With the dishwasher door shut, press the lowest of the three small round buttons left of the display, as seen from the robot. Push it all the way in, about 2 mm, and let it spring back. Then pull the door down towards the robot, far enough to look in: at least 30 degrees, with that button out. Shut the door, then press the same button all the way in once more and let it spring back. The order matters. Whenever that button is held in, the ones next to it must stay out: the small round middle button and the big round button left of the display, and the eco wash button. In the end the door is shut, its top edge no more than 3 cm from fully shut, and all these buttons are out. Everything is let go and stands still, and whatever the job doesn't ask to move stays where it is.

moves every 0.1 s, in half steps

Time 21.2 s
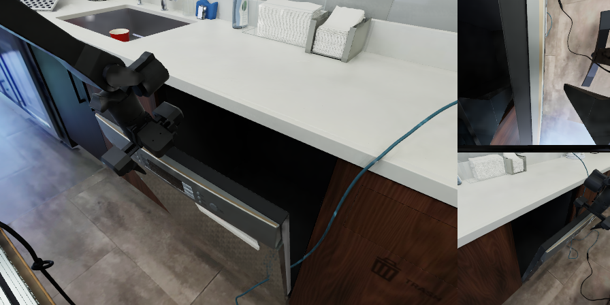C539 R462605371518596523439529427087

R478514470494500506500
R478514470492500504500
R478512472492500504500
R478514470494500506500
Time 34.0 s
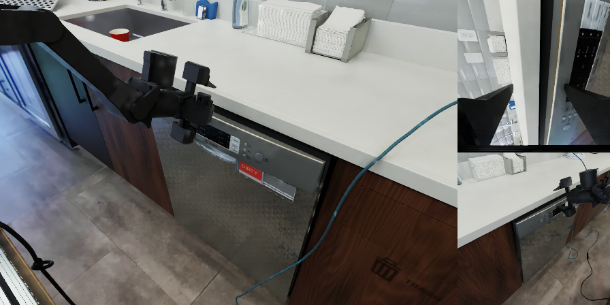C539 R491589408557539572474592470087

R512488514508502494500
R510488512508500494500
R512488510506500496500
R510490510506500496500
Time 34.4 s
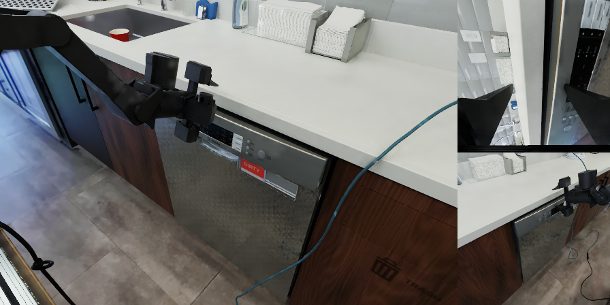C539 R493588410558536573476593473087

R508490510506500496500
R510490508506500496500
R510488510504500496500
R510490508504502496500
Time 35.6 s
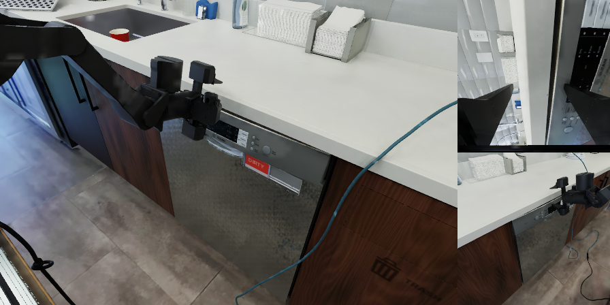C539 R496588414559528575481596479087

R504490504
R504490502
R504490502
R504490502
R506490500
R502490502
R502490502
R504490502
R502492502
R504492500
R504494500
R502492502
R504492500
R488494488
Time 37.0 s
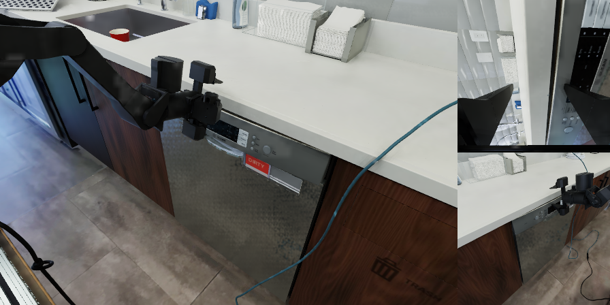C539 R496588413560528575481596479087

R459500463500502500500
R453506453
R474502472
R494498492
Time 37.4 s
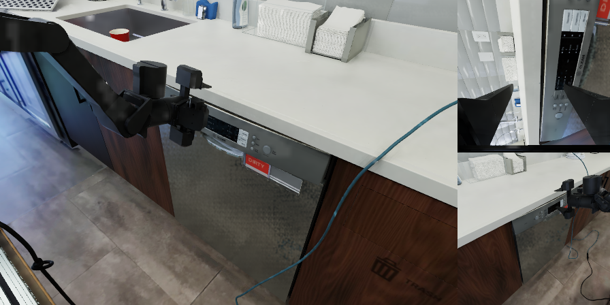C539 R489588407560528575482596479087

hold
R500496500
R502496500
R502494500
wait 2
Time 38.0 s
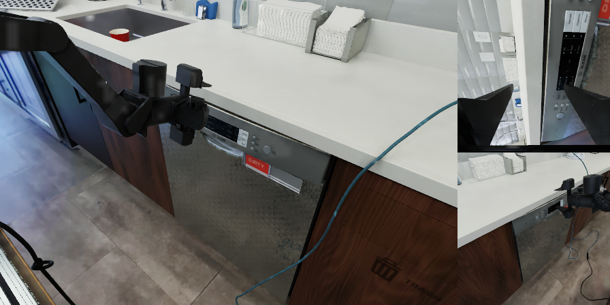C539 R489587407560528575482596479087

hold
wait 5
R492516508
R476552526498500502500
R453596545
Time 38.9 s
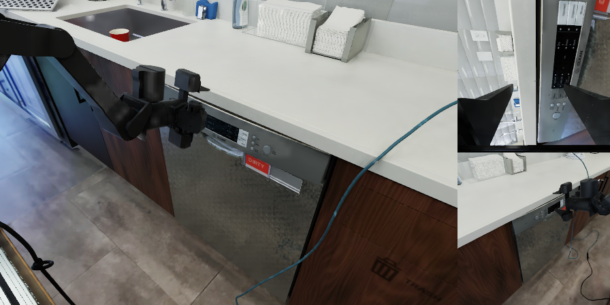C539 R487594411560528574481596478087

R437628549496500504500
R427636541
R428620529498500504500
R450578515
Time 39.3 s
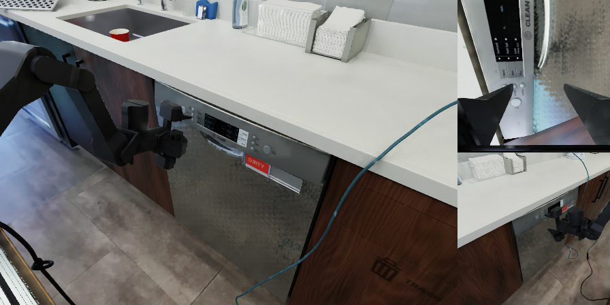C539 R472619417559532574479595476087

R482530504
R500504500
hold
hold
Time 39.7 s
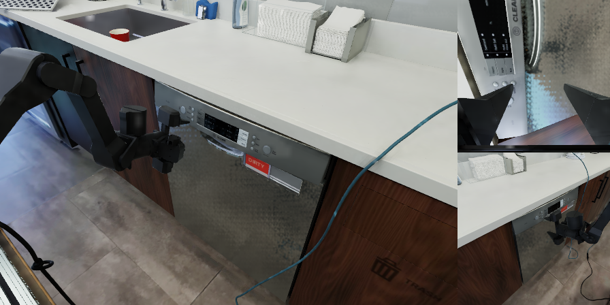C539 R472621417560532574479595477087

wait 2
R502498504
R502504506
R504502508
R506504506
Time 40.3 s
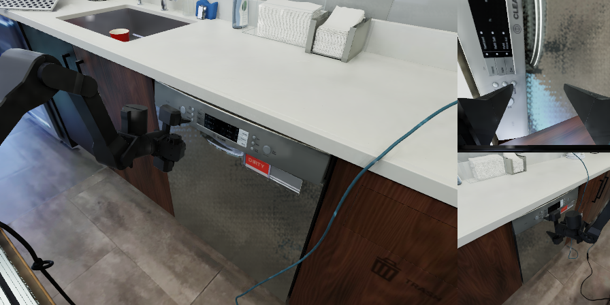C539 R472621419560531574479595477087

R504502506
R506502506
R506500506
R504502506
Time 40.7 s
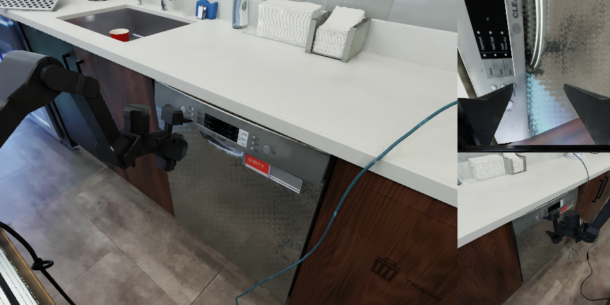C539 R473621420560531574479595477087

R504502506
R504502506
R502502504
R502500502
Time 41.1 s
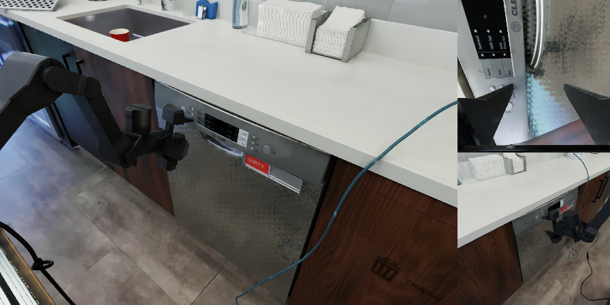C539 R474621420560531574479595477087

R500500504
R502502504
R504500506
R504498504
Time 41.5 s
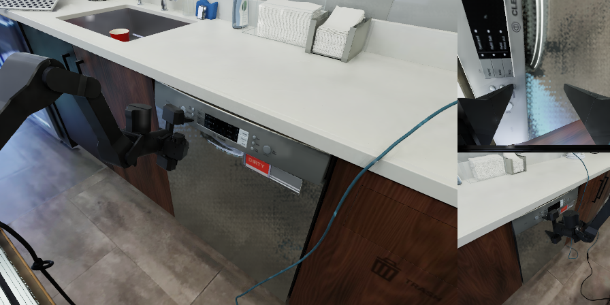C539 R474621421561531573479595477087

R504498504
R504498504
R504498504
R504498504
R502498506
R502500504
R506498504
R504498504
R504500504
R504498504
R502500504
R504496506
R504498504
R504500504
R504498504
R494496494
R472492468
R453492441
R457488447
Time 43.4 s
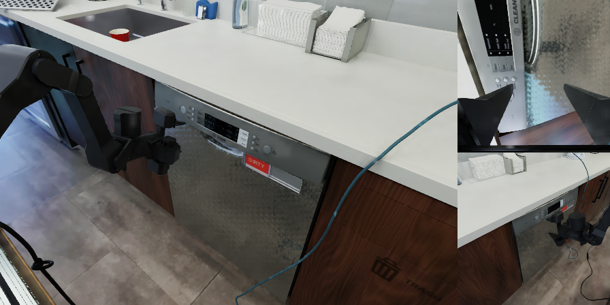C539 R468620414560531574479595476087

R480492474
R496498494
hold
hold
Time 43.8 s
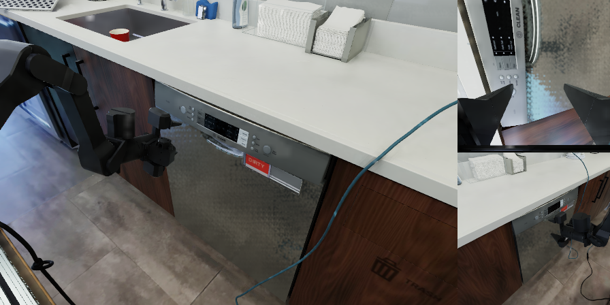C539 R467619412560531574480595476087

hold
hold
hold
hold
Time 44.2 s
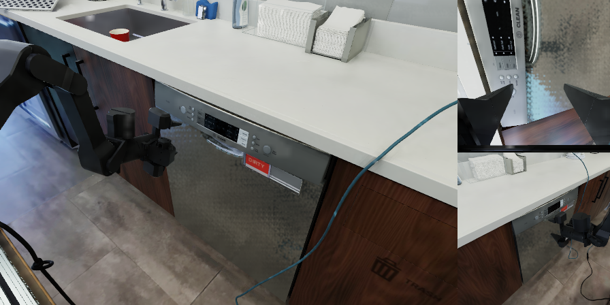C539 R467619412560531574480595476087

hold
hold
hold
hold
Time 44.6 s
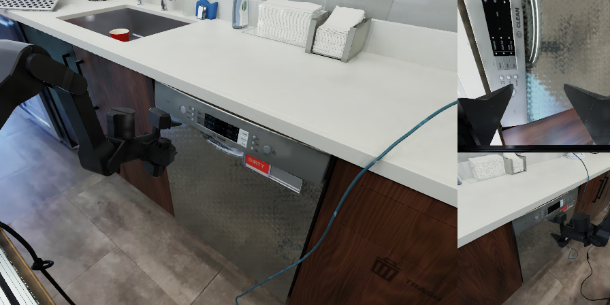C539 R467619412560531574479595477087

hold
hold
hold
hold
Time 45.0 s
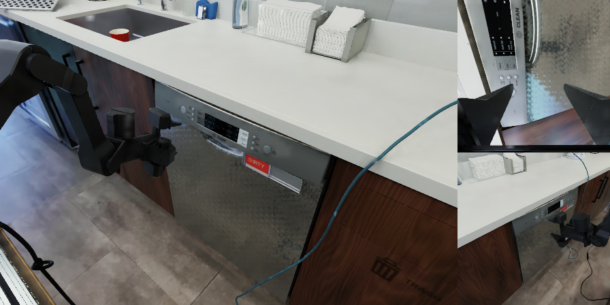C539 R467619412560531574479595477087

done
